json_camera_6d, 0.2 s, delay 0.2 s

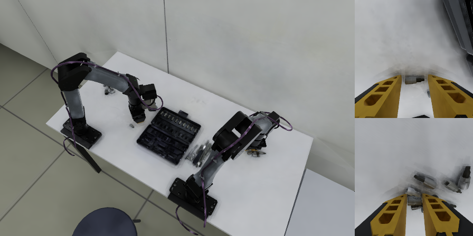R 335 142 1113, 0 52 85, 100 0 0, 24. L -199 -10 1205, -3 52 86, 36 80 -47, 44. Camera 1035, 0 -52 -85
{"right": {"position": [0.335, 0.142, 1.113], "rotation": [-0.001, -0.852, 0.524, 1.000, -0.001, 0.000], "gripper": 0.024}, "left": {"position": [-0.199, -0.010, 1.205], "rotation": [0.934, -0.293, 0.206, 0.357, 0.804, -0.475], "gripper": 0.044}}

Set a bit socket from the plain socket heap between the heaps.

{"right": {"position": [0.331, 0.150, 1.118], "rotation": [-0.003, -0.838, 0.546, 1.000, 0.011, 0.024], "gripper": 0.019}, "left": {"position": [-0.188, -0.041, 1.141], "rotation": [0.982, -0.175, -0.076, 0.114, 0.858, -0.501], "gripper": 0.041}}
